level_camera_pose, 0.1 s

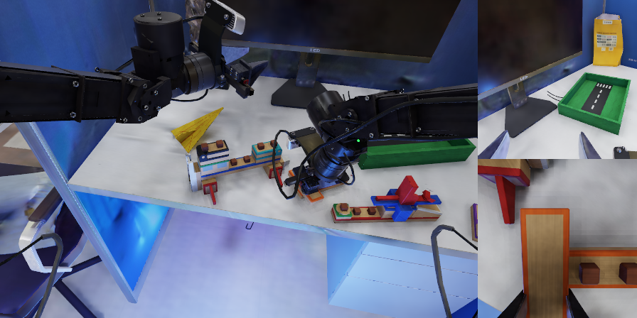R 167 490 408, -11 97 24, 92 1 40, 31. L 31 249 509, 79 6 61, 60 9 -79, 53. Camera 536, 2 71 71, 100 -3 0
R542623352489597524592501540031 L508562377579506561560509421053

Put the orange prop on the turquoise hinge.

R542623352489596524592501539000 L508562377579506561560509421054
